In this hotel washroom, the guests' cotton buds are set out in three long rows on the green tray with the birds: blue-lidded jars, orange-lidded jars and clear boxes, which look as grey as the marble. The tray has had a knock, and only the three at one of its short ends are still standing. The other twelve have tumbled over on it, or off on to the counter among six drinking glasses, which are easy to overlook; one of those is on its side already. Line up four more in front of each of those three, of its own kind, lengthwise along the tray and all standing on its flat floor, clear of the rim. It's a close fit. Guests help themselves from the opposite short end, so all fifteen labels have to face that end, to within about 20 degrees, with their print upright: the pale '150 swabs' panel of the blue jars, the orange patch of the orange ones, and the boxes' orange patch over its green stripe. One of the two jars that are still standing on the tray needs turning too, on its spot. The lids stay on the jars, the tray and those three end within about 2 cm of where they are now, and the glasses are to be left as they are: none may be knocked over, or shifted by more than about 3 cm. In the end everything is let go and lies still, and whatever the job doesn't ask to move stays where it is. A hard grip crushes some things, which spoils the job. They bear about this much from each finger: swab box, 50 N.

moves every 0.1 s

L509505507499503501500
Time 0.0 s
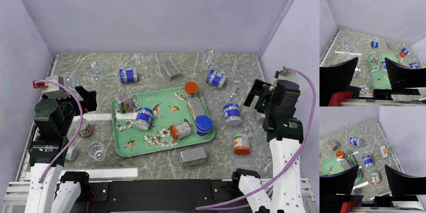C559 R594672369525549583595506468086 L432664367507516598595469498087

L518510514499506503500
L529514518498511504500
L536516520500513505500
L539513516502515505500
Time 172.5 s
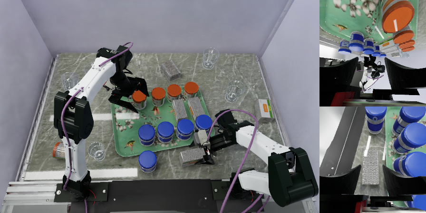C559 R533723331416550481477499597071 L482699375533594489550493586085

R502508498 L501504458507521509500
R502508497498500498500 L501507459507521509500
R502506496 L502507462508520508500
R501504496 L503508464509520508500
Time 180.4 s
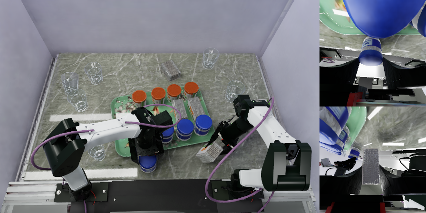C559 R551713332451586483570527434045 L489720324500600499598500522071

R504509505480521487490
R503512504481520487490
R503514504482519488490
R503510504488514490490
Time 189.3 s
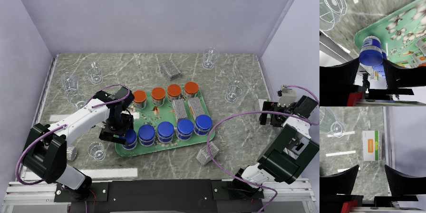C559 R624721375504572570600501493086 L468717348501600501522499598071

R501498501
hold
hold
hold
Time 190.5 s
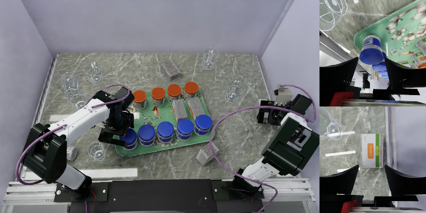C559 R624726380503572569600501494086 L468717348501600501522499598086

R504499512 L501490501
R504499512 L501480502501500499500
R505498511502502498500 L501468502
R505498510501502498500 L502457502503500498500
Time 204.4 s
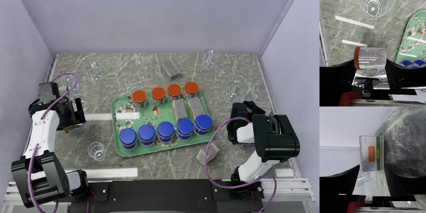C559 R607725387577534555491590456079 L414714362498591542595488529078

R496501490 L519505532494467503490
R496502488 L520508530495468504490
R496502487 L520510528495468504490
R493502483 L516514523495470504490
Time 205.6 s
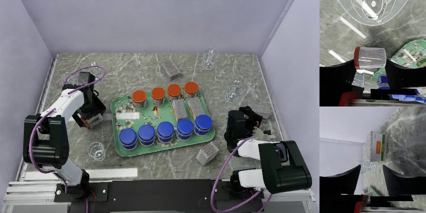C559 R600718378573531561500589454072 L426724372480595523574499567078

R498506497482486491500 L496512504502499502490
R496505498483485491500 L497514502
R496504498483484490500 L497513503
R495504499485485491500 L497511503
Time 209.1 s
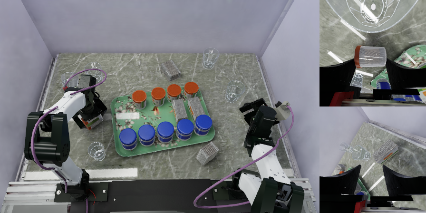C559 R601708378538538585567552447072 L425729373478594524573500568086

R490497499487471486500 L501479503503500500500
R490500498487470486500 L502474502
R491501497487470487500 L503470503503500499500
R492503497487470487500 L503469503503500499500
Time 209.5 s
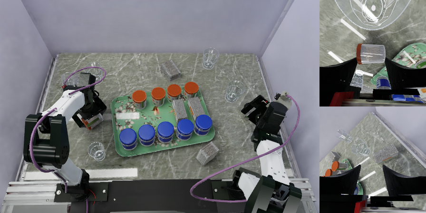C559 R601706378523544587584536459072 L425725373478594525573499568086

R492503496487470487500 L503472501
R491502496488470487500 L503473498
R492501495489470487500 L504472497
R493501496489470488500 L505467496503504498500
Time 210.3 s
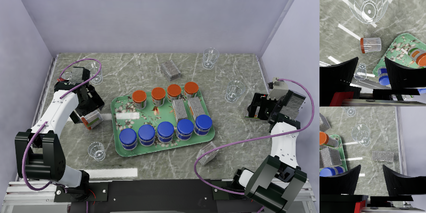C559 R603704378495560580600508500072 L426710370484592535580491560086

R495505496490470490500 L495480496517525496500
R495506497490470490500 L497484502518527496500
R496506497490470491500 L498485507519529496500
R497506496490470491500 L499485509520529497500
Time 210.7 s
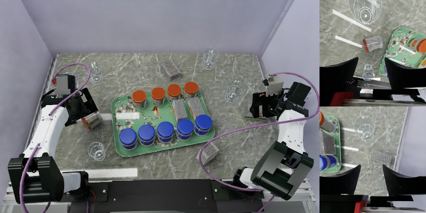C559 R605704379484569571597497525072 L423707367495587549589482542086

R497506495490470492500 L500484510521530497500
R498507494489471492500 L501485511522530498500
R498507494489471492500 L502485511523530498500
R498508494489471492500 L502486511524530498500
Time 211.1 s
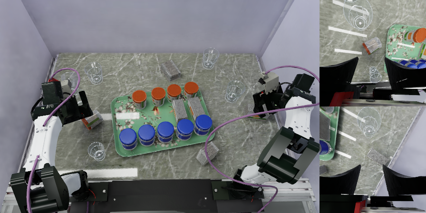C559 R608704380476577559587490549072 L420705367509579561595475519086

R498509493488471492500 L503485511525531499500
R499509492488471492500 L503485511526531499500
R499510492487471492500 L504485511526531499500
R498510493487471492500 L505488510526531499500
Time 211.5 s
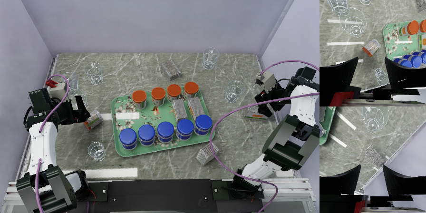C559 R611705381472584547573486567072 L418705367522569569596471498086

R497511493486470492500 L506490510526531498500
R498512493486470492500 L506491509527531498500
R499513493486471493500 L506492508527530498500
R499514494486471493500 L507493506528530498500
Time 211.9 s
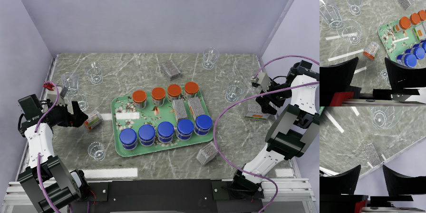C559 R614706383472591531551487585072 L417705368539556574592472473086

R498515495485471493500 L509493505529529499500
R497516496486473494500 L510494504529528499500
R497516496487476495500 L510496503529526498500
R497517494488480497500 L511498503530524498500
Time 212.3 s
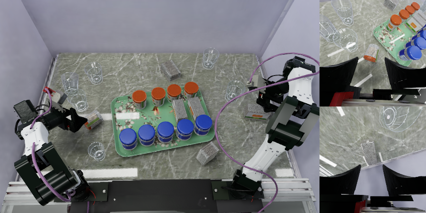C559 R616710386475596515526492596072 L417708369556540573582480447086

R497515494489483498500 L512500503529522497500
R495512493491487499500 L512497502525518497500
R492510491492490502500 L511494503522515498500
R490509488493493503500 L510493502520512497500
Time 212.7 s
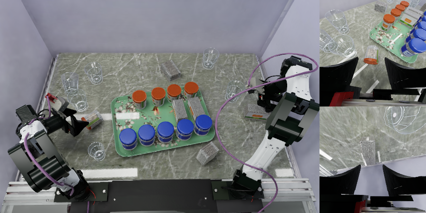C559 R618713387478597509515494599072 L419711369566529569574489434086

R489508488494494504500 L509493501517510496500
R489507489494496504500 L508496500513507495500
R489507489494497504500 L507497499510506495500
R489507488494498504500 L506498499508505496500
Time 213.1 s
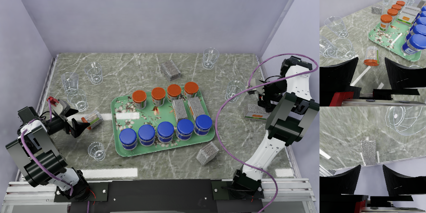C559 R618713387478597508512494599072 L420713369570524567570496429086

R489507488493498504500 L505497500507504496500
R489507488493498505500 L505494500506503495500
R490507489494499504500 L505491500506502495500
R492506492496499503500 L505491500506502495500
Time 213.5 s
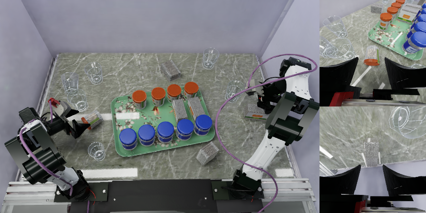C559 R616714385476597504510499599072 L420714369570524567569498428086

R494503496498500502500 L505491500505502494500
R496503497 L505489500505502494500
R497502498 L505490500505502494500
R498501499 L503492500504502495500
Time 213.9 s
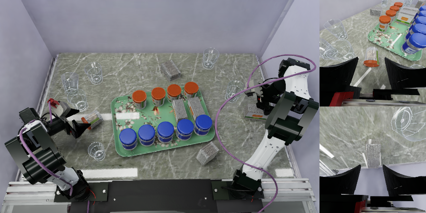C559 R615715384475597502510501600072 L421713370572520566568499427086

L502495500503501497500
L501498499
hold
hold
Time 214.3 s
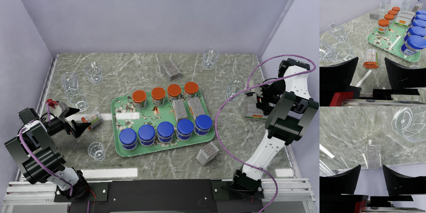C559 R615715384475597502510501600072 L421711370573517566567499426086

hold
hold
R498504504500501500500 L498508501499501502500
R496508507500503501500 L495515503499501503500
R496508507 L496524503499501503500
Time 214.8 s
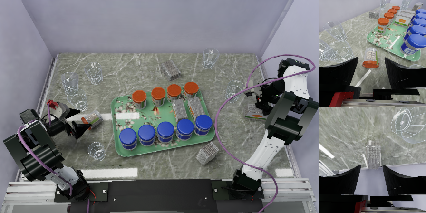C559 R614715384474596502510501599072 L421714369574517566567497426086

R498508506 L495526503500501504500
R501506504 L495524504502500505500
R502505504 L496524502502500505500
R501511501 L497522502501500505500
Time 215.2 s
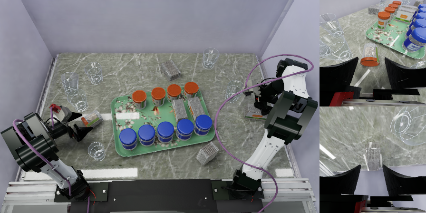C559 R613716385473596502511502599072 L421721369574517565566497425086

R500518499499501500500 L495519504502500505500
R500521499 L495517504502500505500
R502518502 L496516503501499505500
R503516505 L497514501500499504500
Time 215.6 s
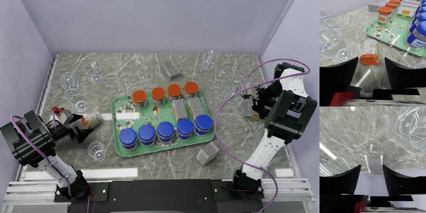C559 R612721383472596500512504599072 L421726369574517565566499425086

R503514505 L498512501499499503500
R503511505 L497510501
R503510504 L498507501
R502510504 L499505500498500501500
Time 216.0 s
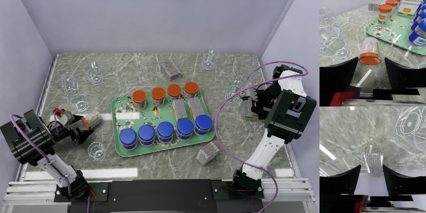C559 R612724383472596500512503599072 L421727369574517565566500425086

R503509504 L499504500
R503508506 L499504500
R504505507502501499500 L499503501
R504502507 L498502501
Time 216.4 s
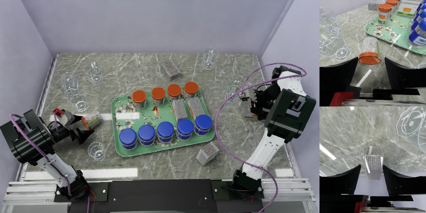C559 R613726384472596500512503599072 L421728369574517565566500425086

R504500507502501498500 L498502501
R503500505 L498502501
R503500505502501499460 L498502502499500502460
R503500504502500499460 L498501502499500502460
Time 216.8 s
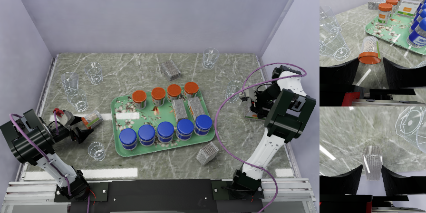C559 R613726385473596501512502599053 L421728369574518565566499425071

R502500504501500499460 L498501502500500501460
R502500503501500499460 L499501501500500501460
R502500502501500499460 L499501501500500501460
R502499502501500499460 L500501500500500501460
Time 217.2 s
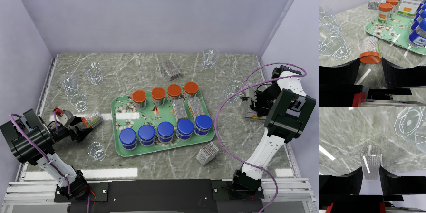C559 R613726385473596502512502599045 L421728369574518565566498425066

R502499502
R501500502
R501500502
R502500502
R501499502
R501500502
R501500502
R501499502
R501500502
R501499502
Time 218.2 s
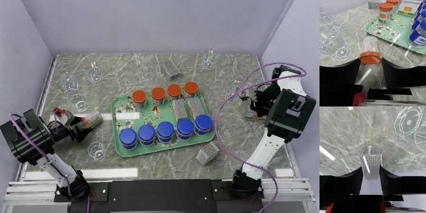C559 R613726385473596502512502599045 L421728370574518565566499425066

R501500501
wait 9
R501485502
R502470503502500499490
R495455499502504499490
R485443493500507499490
R470446479496511501490
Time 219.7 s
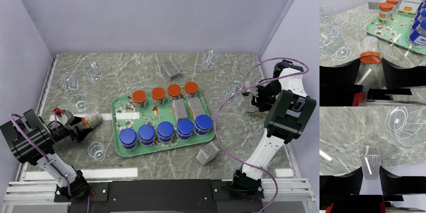C559 R613719389477597508514496599045 L421728370574518565566499425066

R459451469492514503490
R461462467491515503490
R460467470490517503490
R458470473490519503490
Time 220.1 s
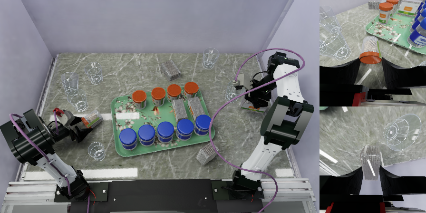C559 R604709386478597510522496597045 L421728370574518565566499425066

R455469478492520502490
R453464483494521501490
R455463486496521501490
R456464488497522501490
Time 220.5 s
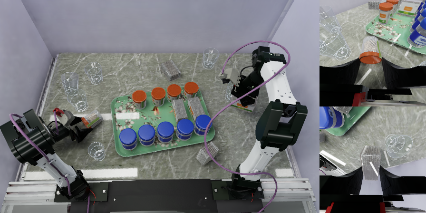C559 R588703386479597510537499593045 L421728370574519565566499425066

R460467488497521501490
R460471488496521501490
R459473489496521501490
R460475490497520501490
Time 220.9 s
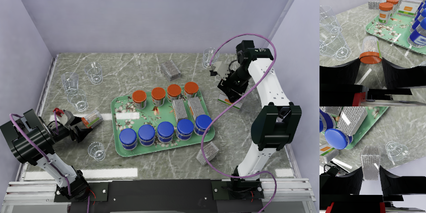C559 R574697387481597513550498587045 L421728370574519565566499425066

R459477490496520502490
R459479491496521501490
R460481492496521501490
R459486492495520501490
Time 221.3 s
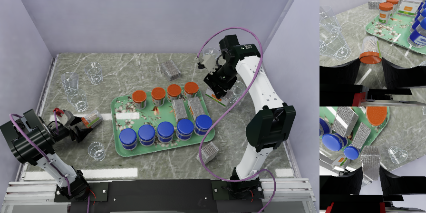C559 R559692387481596518562497579045 L421728370574519565566499425066

R460491491494520501490
R462492491495521500490
R461492490496521500490
R460491490496521500490
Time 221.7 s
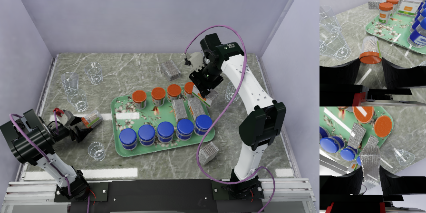C559 R544691386482596520572499569045 L421728370574519565566499425066

R461492492497521500490
R461495492497521500490
R463498491497522499490
R464498490497521499490
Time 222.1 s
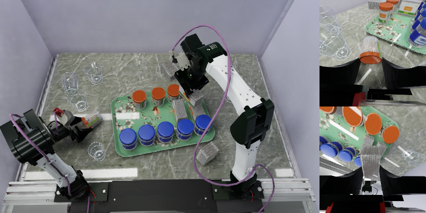C559 R531690386483596522580500560045 L421728370574519565566499425066

R464500491497522498490
R464502491498523498490
R467504491498522498490
R469508491498523497490
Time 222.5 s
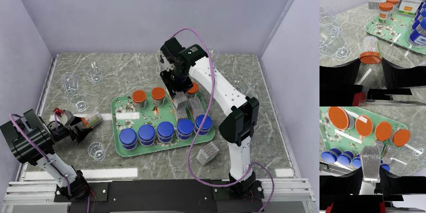C559 R515692384486596525589501545045 L421728370574519565566499425066

R471510493499523497490
R473516494498522498490
R475521493497521498490
R487515495497517498490
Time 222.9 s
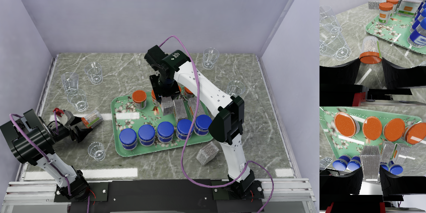C559 R504699381491597524595501530045 L421728370574519565566499425066

R495506500499512499490
R502497503501508499490
R505491504502506500490
R507498502502504499490
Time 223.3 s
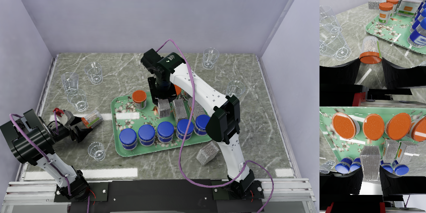C559 R502701381493597523597501524045 L421728370574519565566499425066

R509504499501504498490
R509510498501503498490
R510512497
R508508499
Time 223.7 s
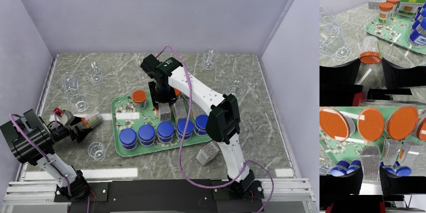C559 R504709380497598521597498522045 L421728370574519565566499425066

R505504501503501501490
R504503502503501502490
R504505502503501502490
R505506501503501501490
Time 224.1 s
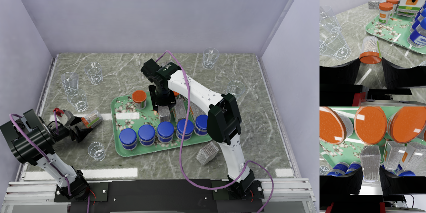C559 R504715380497598521597498522045 L421728370574519565566499425066

R506505500503501501490
R505505502503501502490
R505505502503501502490
R505504502503501502490
